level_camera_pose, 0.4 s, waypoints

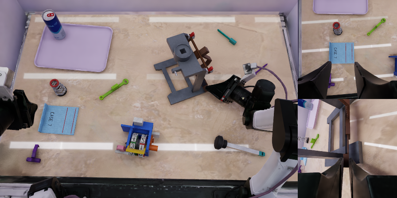R 214 870 393, -64 27 72, 57 80 21, 10. L -341 623 235, 7 58 81, 100 0 -8, 40. Camera 907, -2 93 37, 100 2 0
R554718348436527572557580521010 L415656309507558581600500492040

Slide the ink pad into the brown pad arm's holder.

R553718352437528572557580519006 L415656309507558582600500492040
